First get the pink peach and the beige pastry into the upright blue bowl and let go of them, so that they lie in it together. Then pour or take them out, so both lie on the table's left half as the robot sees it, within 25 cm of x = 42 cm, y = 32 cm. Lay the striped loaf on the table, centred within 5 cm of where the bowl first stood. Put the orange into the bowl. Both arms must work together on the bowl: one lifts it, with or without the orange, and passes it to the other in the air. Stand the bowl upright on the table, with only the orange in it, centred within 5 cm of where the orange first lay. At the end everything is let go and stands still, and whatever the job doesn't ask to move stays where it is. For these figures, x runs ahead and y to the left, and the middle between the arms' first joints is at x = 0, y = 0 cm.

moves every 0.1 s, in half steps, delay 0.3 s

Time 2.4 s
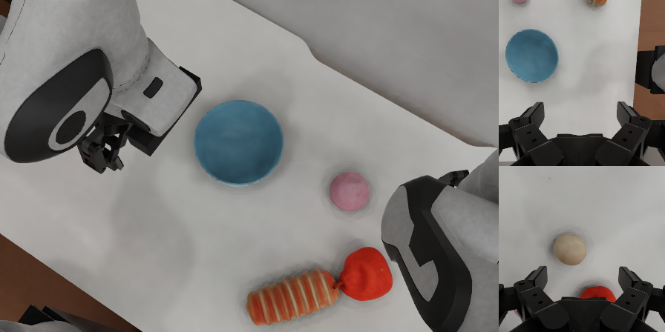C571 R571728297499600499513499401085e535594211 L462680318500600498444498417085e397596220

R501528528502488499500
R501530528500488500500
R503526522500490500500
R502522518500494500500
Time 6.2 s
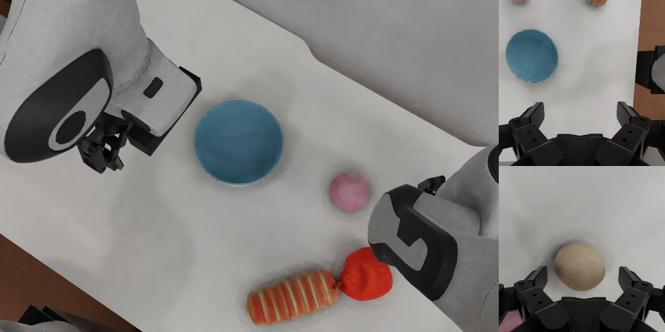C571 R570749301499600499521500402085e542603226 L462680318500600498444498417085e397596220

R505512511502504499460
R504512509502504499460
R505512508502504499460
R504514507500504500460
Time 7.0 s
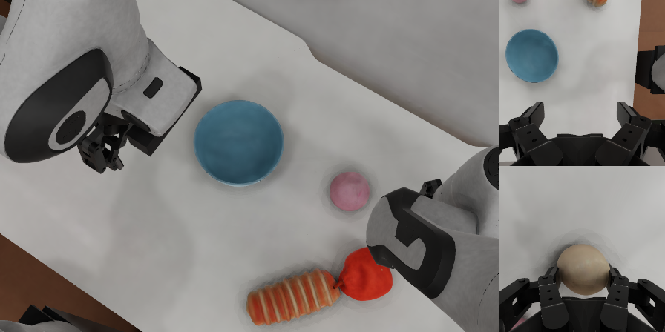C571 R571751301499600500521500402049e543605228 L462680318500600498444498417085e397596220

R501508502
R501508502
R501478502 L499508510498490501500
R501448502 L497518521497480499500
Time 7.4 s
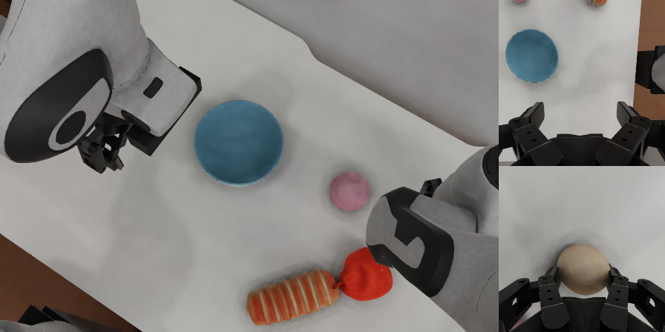C571 R571751302500600500520500402049e543605228 L462680318500600498444498417085e397596220

R500436500 L496522524497476499500
R492410496498494501490 L495530532494470499494
R486392490497490502490 L495534537493466500494
R480376487497484502490 L496538541492464498500
R478398485497484502490 L499530534494472499500
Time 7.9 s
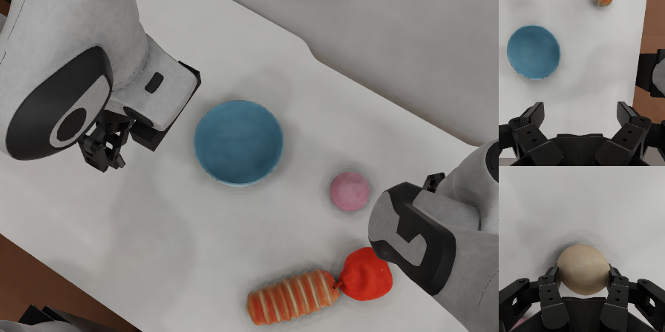C571 R572748304500600501520501402049e542604227 L461681320500600498449499414084e398595221

R458410491497480502490 L499532539492468498492
R440422499495476503490 L500534543492462498492
R437438498495476503490 L500530540492464498495
R425450506495474503490 L497538547492458498493
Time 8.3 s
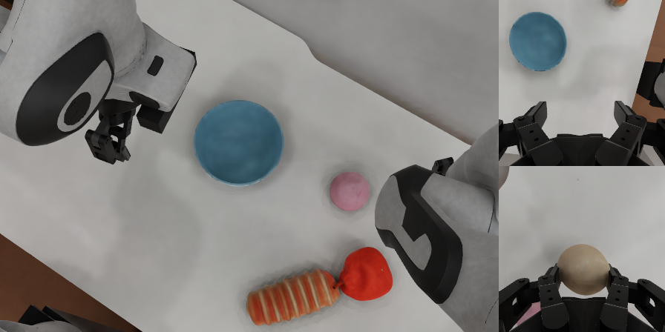C571 R572735306501600502524502403049e539599221 L460686324501600496462497407078e402593225

R419462512495474503490 L497542554492454498493
R414472518494472502490 L496548560492448498488
R409478521494470502490 L496552563489444498493
R409482526494470502490 L497554564489444498488
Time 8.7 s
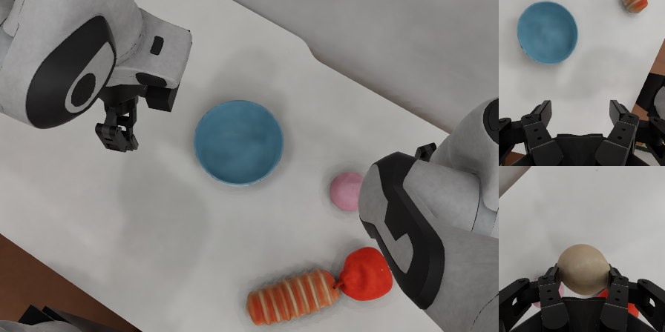C571 R564729310501600502532502405049e536597218 L460689328502600494479495402066e406591230

R410488528494470502490 L495556565487444499492
R414492530494470502490 L495556565487442499487
R415496532494472502490 L495556565487442499492
R417496533494472502490 L496556567490442499488
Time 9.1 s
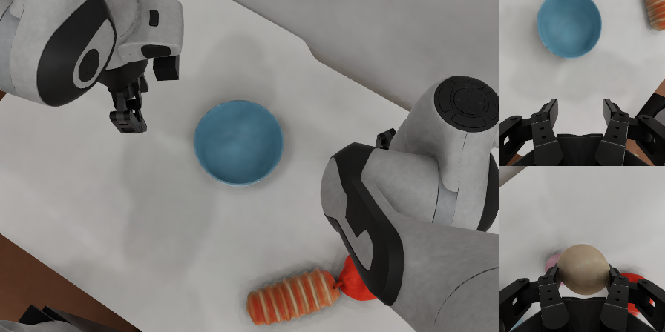C571 R550727315501600503543502410049e533597219 L459696335505600492505492400051e411589238

R418496535493470500490 L496556567490444499493
R416494536493470500490 L495554565490444499492
R416494536493470500490 L495556565490444499500
R416492536493472500490 L495556565490442499500
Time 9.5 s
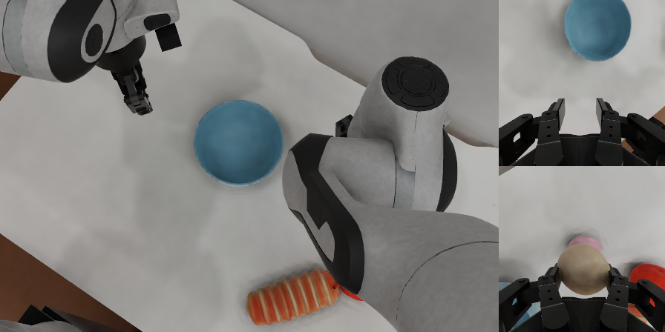C571 R539728320500600503552502415049e531598222 L458702342508599489529488405038e416587247

R416492536493472500490 L495556565489442498500
R417492538493472500490 L495558565489444498500
R417492538494470502490 L493558567490444499500
R418494539494470502490 L493554562490448499500
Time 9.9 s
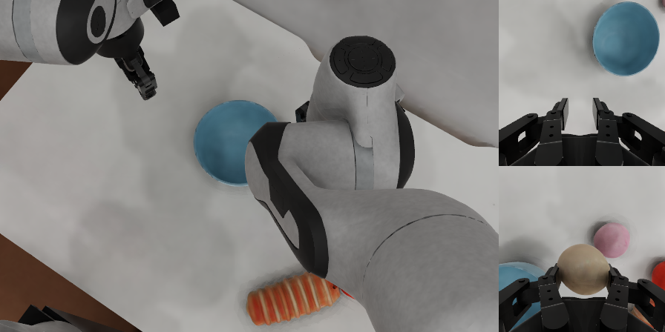C571 R525728328500600503563502423049e529602227 L457709351512599489556483419030e420588259

R423492536493472500490 L496548555492456498500
R444492525493478500490 L496536541493468500500
R452490522493478500490 L499524527496480501500
R457488519493480500490 L500516519497488499500
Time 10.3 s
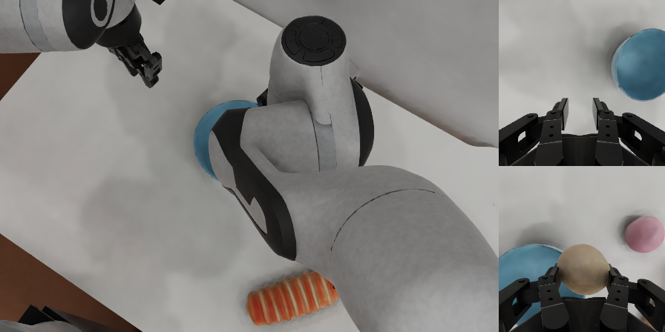C571 R512729335500600503572502430049e526605232 L456715359516598488575480437030e422589268

R460486516494480499490 L502510513499492498500
R464486514494482499490 L500510512500494500500
R473486506494486499490 L499510510
R478484503493486500490 L498510508
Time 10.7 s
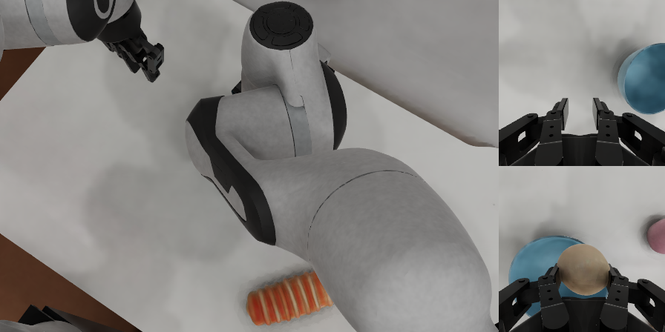C571 R505730339500600502576502435049e525608236 L455718361517598488580479444030e424591272

R481484500493486500490 L499508506
R482482502494486499490 L498506504
R481482500494488499490
R478484500494488499490
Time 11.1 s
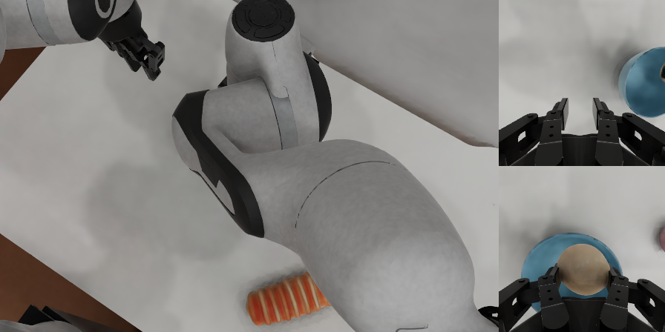C571 R500730342500600502579501439049e523610239 L456719362518598488581479446030e424591273

R478484500494488499490
R483482497496488501490
R489482495494490502490
R496482493493490500490
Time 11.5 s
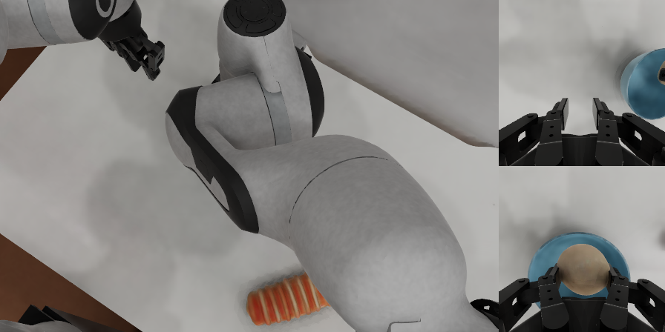C571 R497730343500600502581501441049e523612240 L455719363518598488582479446030e424591274

R497480492494492499490
R496480491494492499490
R496480491496492501490
R496482491496494501490
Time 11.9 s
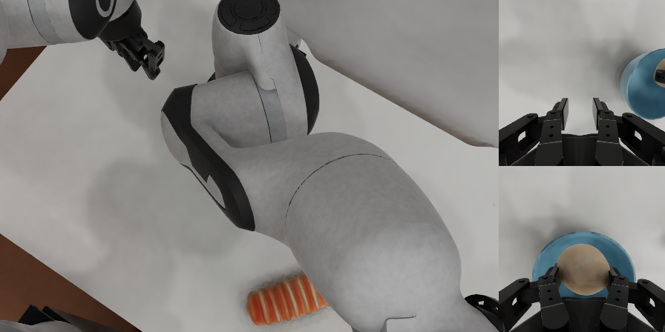C571 R496731344500600502582501442049e522612241 L455719363518598488582479446030e424591274

R500486493
R503490493
R504492492
R503494493
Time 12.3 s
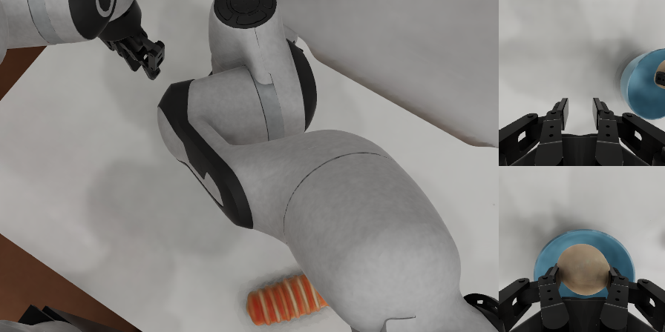C571 R495729343500600500583500444049e522612241 L455719363518598488582479446030e424591274

R501496494
R498498494
R498498494
R498500494
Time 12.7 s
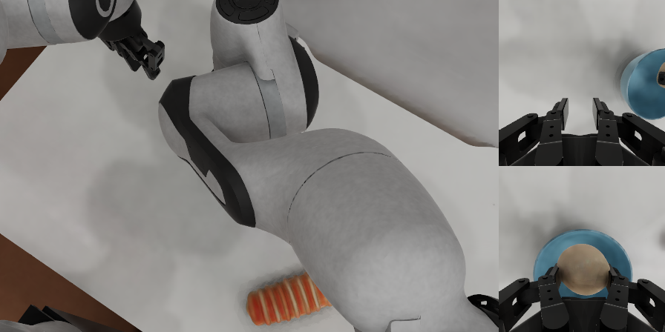C571 R496728343500600500584500445049e523612240 L455719363518598488582479446030e424591274

R500500493
R501502494
R499502496
hold
hold
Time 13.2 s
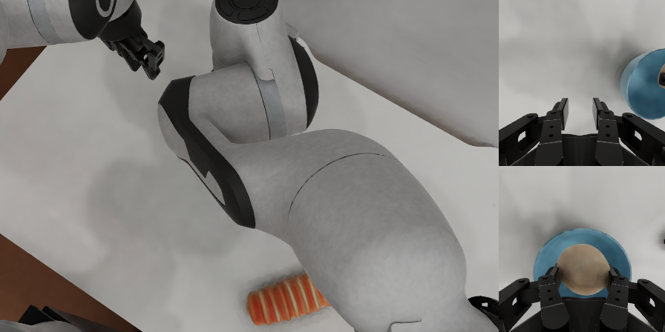C571 R496728343500600499584500445049e523612240 L455719363518598488582479446030e424591274

hold
hold
hold
hold
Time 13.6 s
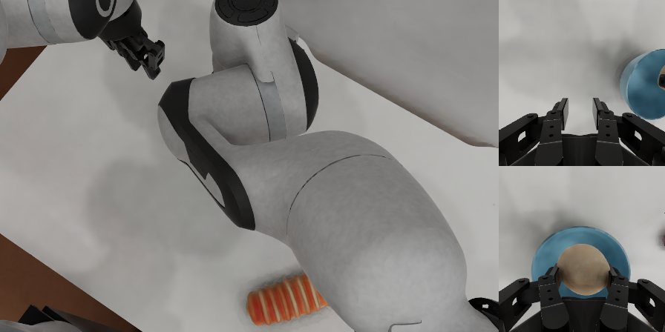C571 R496728342500600499584499445049e523612240 L455719363518598488581479446030e424591274

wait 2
R499518503
R498536504
R498560504
R499578506
R498588508
R499588513
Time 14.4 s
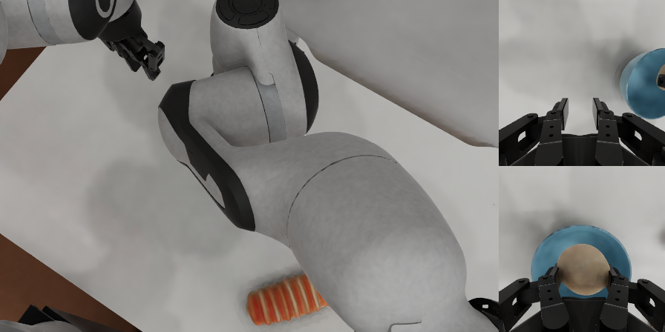C571 R495729342500600499583500445049e523612240 L455719363518598488581479446030e424591274

R498578516
R498566516
R498550518503498493490
R499540520503498493490
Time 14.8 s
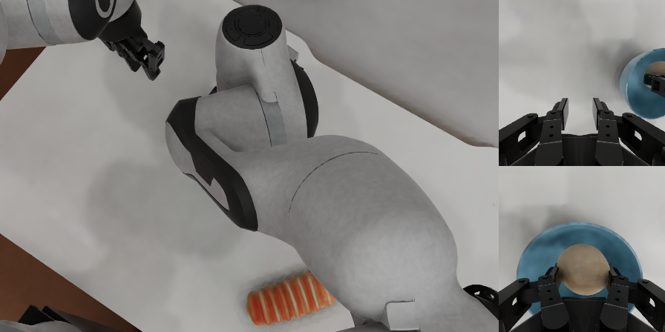C571 R495739340498600498583501444049e523615243 L455719363518598488581479446030e424591274

R499528520503500493519
R500520522503500493519
R501514523503500493519
R501514523504500495512
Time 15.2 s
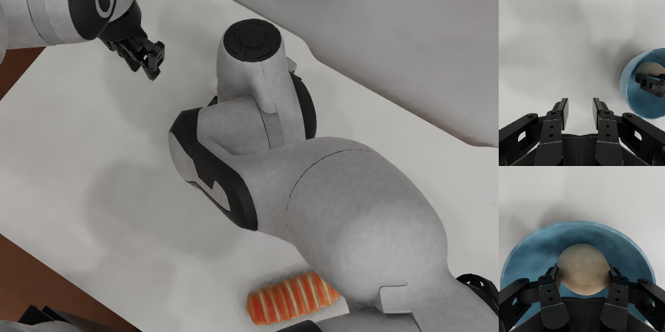C571 R495745340497600498583501445049e523618246 L455719363518598488581479446030e424591274

R501512523504500495500
R502512521503500493500
R502480521503500493500
R502446521503500493500
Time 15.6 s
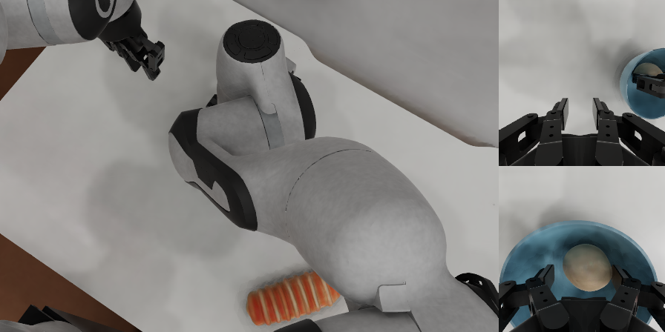C571 R495746340497600498584501445068e523618246 L455719363518598488581479446030e424591274

R517414511503500493500
R533390495500500493500
R553412475
R571444458
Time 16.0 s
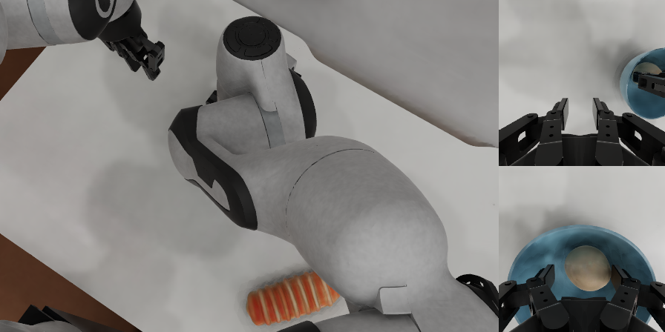C571 R495743342497600500583502445068e523617245 L455719363518598488581479446030e424591274

R579480446494498499505
R582504439493498500505
R579512441496496501509
R573512447498496501505
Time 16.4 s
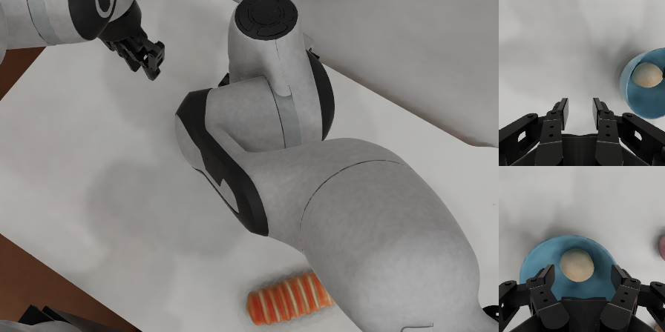C571 R502730341500600502583501444068e525610238 L455719363518598488581479446030e424591274

R571508451501496502509
R570506454501496502505
R571504456501496502506
R568502458
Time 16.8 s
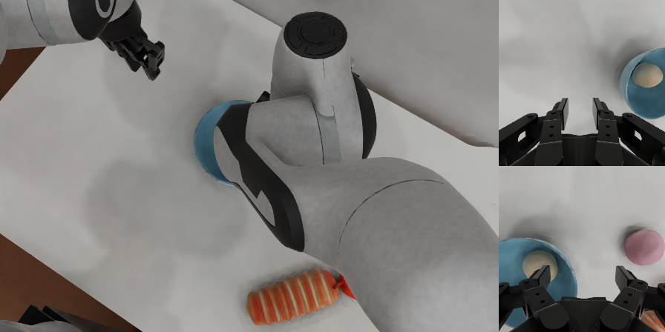C571 R516731333500600499583499444078e529606234 L455719363518598488581479446030e424591274

R549502468
R540500474
R533502478
R533502481
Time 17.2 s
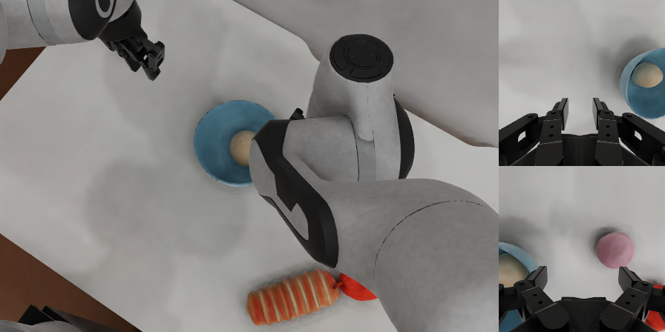C571 R527733327500600499583500444085e532604230 L455719363518598488581479446030e424591274

R532502484
R522500490
R519500492
R516500495
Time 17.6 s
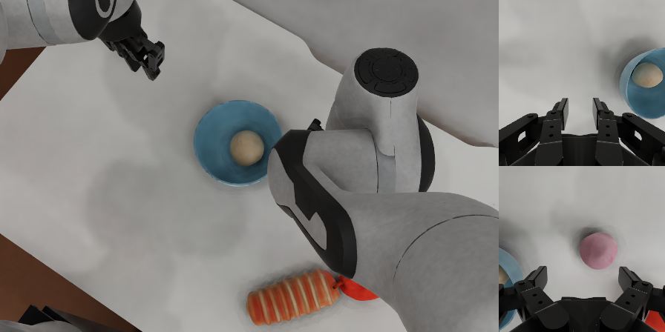C571 R533733323499600499583500444085e533602228 L455719363518598488581479446030e424591274

R516500495
R517500493
R518500495
R518500495
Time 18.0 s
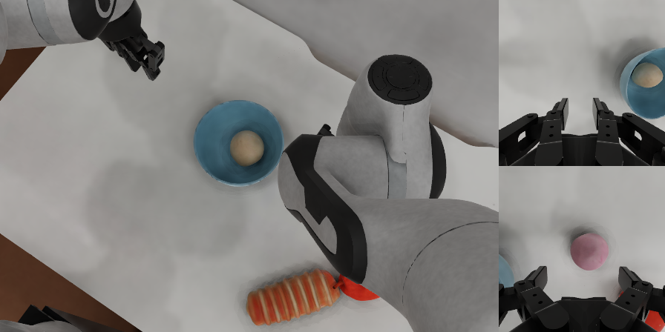C571 R536733321499600499583500444085e534602226 L455719363518598488581479446030e424591274

R512500497
R507500500
hold
R501500504
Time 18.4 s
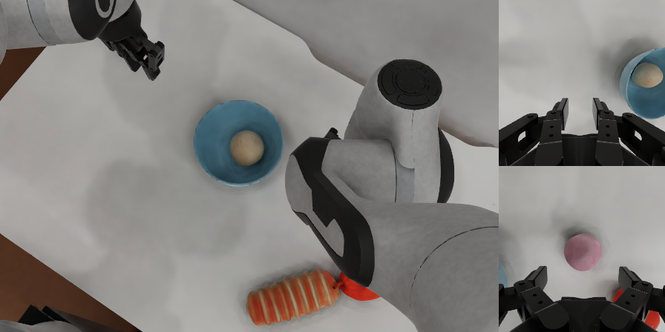C571 R539733320499600499583500444085e535601226 L455719363518598488581479446030e424591274

R501500504
R501500504
hold
hold
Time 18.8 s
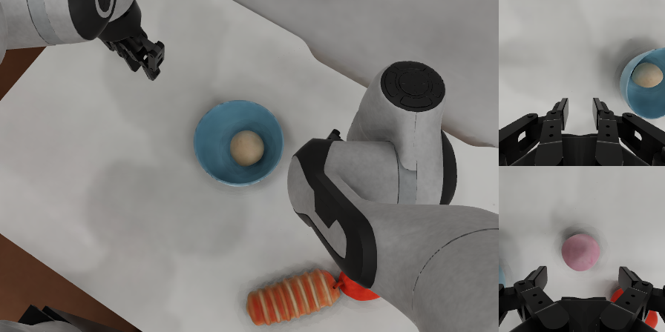C571 R539733319499600499583500444085e535601225 L455719363518598488581479446030e424591274

hold
hold
hold
hold
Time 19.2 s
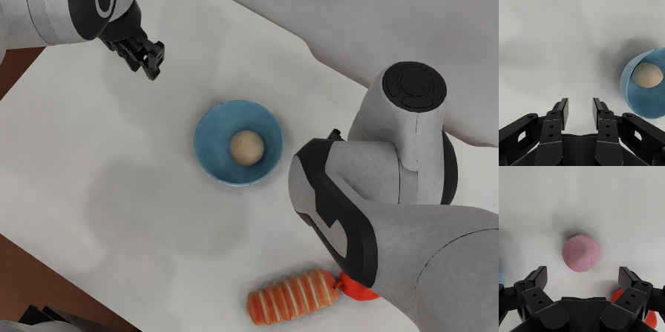C571 R540733320499600500584500445085e535601225 L455719363518598488581479446030e424591274

hold
R499524506
R498546508
R499572510
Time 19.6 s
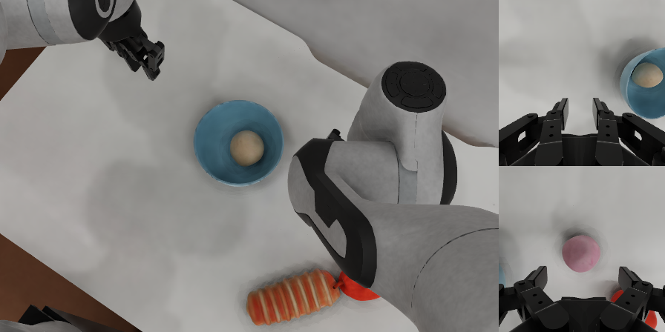C571 R540733320499600500584500445085e535601225 L455719363518598488581479446030e424591274

R499594510
R502596511
R504590509
R504570514
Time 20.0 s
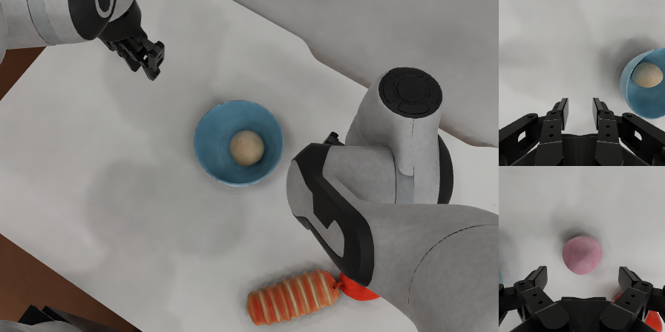C571 R539737320499600500584501445085e535603227 L455719363518598488581479446030e424591274

R504552517
R503532519499502496460
R504520521499504496460
R504512521499504496460
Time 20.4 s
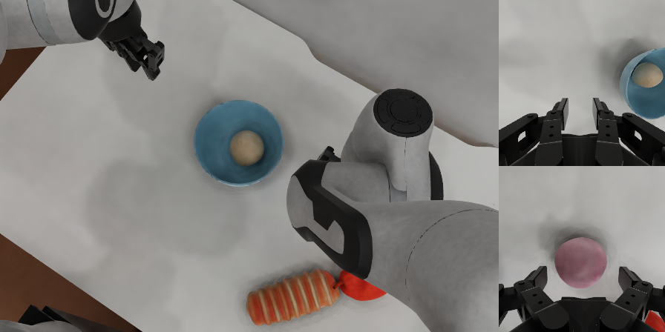C571 R539749318498600500584502446085e537607233 L455719363518598488581479446030e424591274

R503512519499504496460
R505512518499504496460
R505514516499502496460
R503514512499502498460
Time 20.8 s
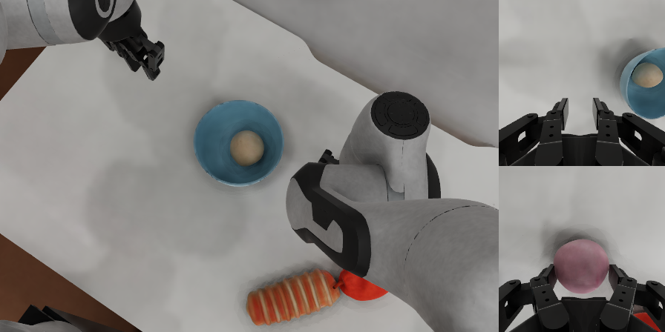C571 R539750319498600500584501446057e537608235 L455719363518598488581479446030e424591274

R501514509499502498460
R502512506500502500460
R499508503
R500508500
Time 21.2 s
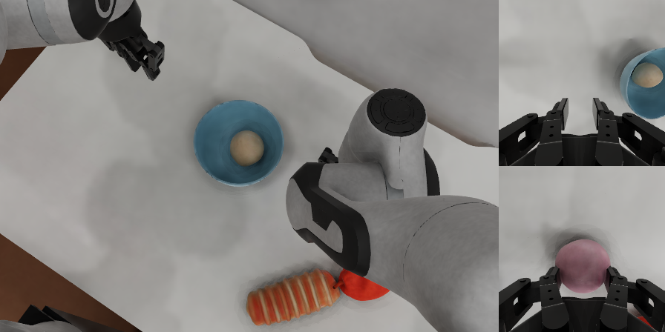C571 R539751321500600500584500446048e537609235 L455719363518598488581479446030e424591274

R500508500
R500508500
R500472500
R499438498
R494394499498504501490
R488356493497508502490
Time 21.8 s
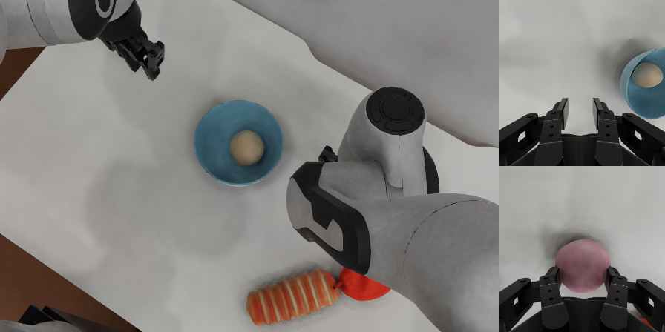C571 R539751321500600500583500445048e537609235 L455719363518598488581479446030e424591274

R461350492497514502490
R435360492497518502490
R414402492497518502490
R402440493496518505490
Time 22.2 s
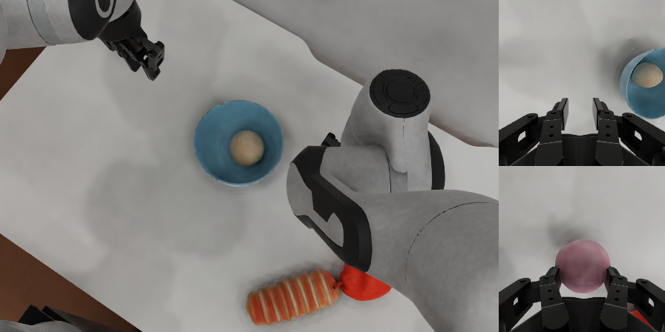C571 R540744324501600501583500444048e537607233 L455719363518598488581479446030e424591274

R397472493496516505490
R400488496494516506490
R405492500495516503490
R406494507495516503490
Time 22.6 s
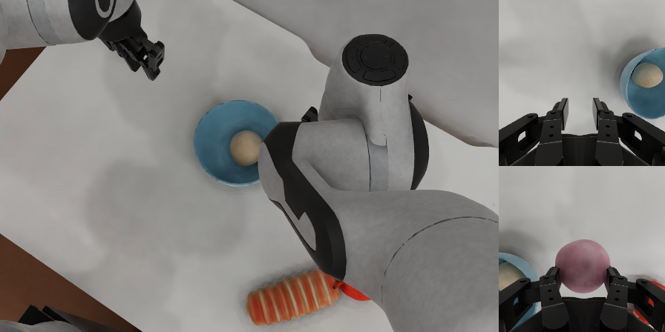C571 R529727327502600502577500437048e531601226 L455719363518598488581479446030e424591274

R407496511495516503490
R408498513495516503490
R409498514495516503490
R413498514494514502490
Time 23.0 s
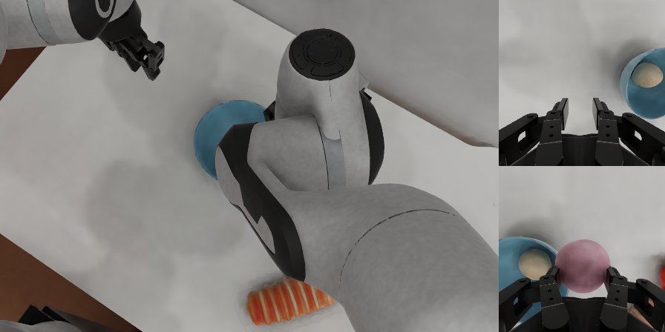C571 R514727328501600502572501431048e527602228 L455719363518598488581479446030e424591274

R436496508496510501490
R445494507496508501490
R456494505496508501490
R460492505496508501490
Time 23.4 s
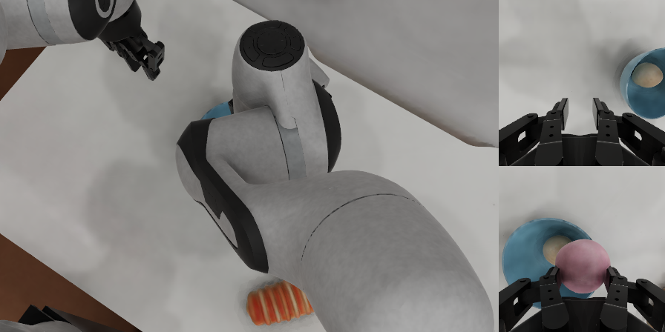C571 R501728331500600502566501425048e523604231 L455719363518598488581479446030e424591274

R462492504496506501490
R473492499
R477492498
R479490497496502498490
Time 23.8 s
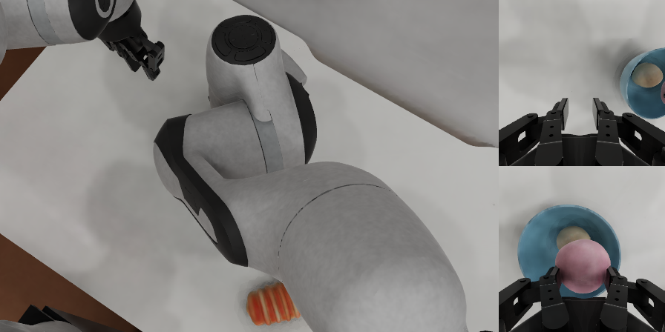C571 R494729333499600502563502422048e521606234 L455719363518598488581479446030e424591274

R479490497
R479490497496504498490
R478490495
R479490497
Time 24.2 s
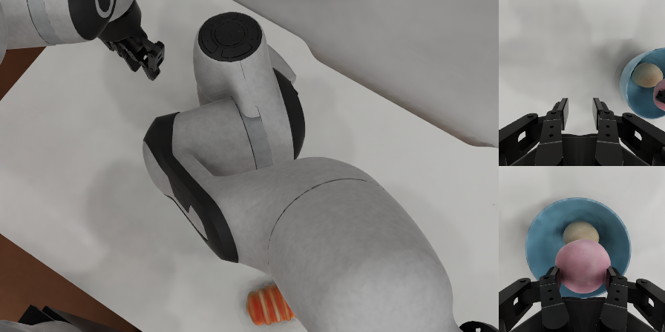C571 R490729334499600501561501421048e520607235 L455719363518598488581479446030e424591274

R485488495
R491488494
R497488492
R500488493
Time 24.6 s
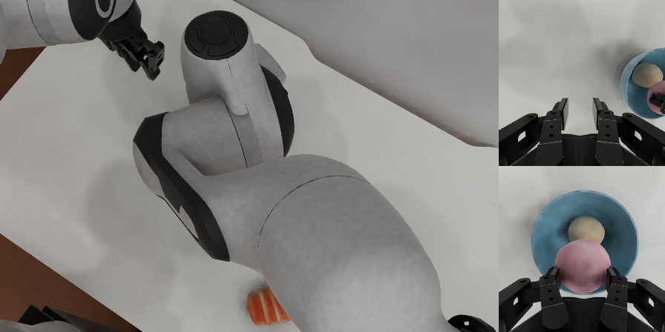C571 R487729335500600501560501420048e519608236 L455719363518598488581479446030e424591274

R502488492
R500488493
R498490494
R498492494
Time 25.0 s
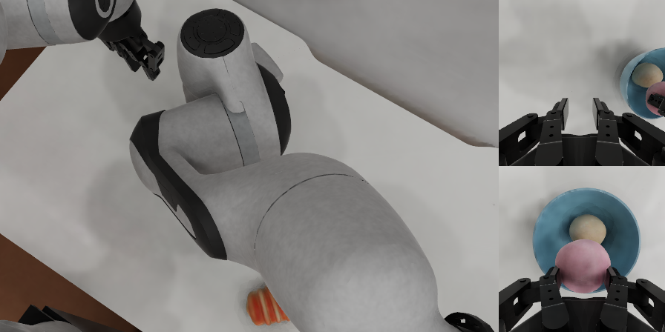C571 R486729335500600501560501420048e519608236 L455719363518598488581479446030e424591274

R499494496
R502496496
R504496495
R505496497
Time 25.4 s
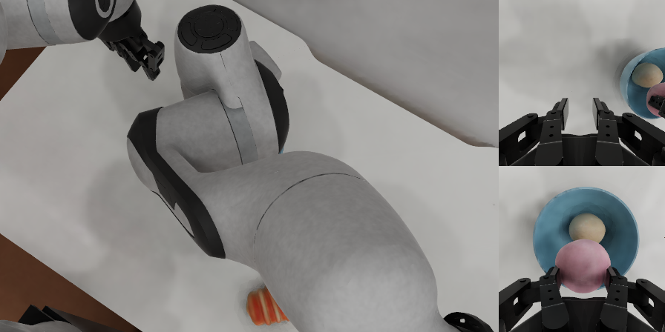C571 R486728335500600500560500420048e519608236 L455719363518598488581479446030e424591274

R504496495
R502498496
R501500494
R499500496
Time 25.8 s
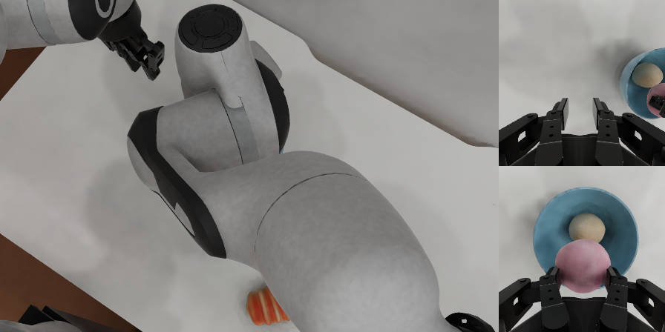C571 R486728335500600500560500420048e519608236 L455719363518598488581479446030e424591274

R501502494
R501502494
hold
hold
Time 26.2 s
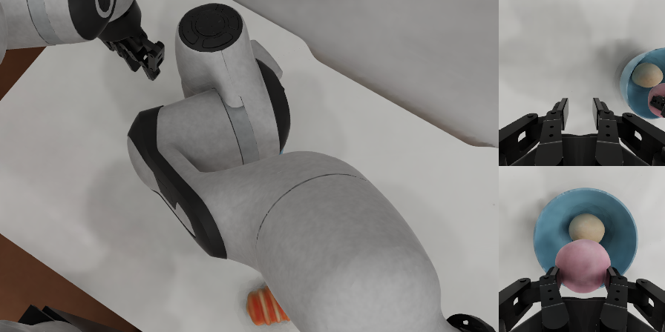C571 R486728335500600500560500420048e519608236 L455719363518598488581479446030e424591274

hold
hold
hold
hold
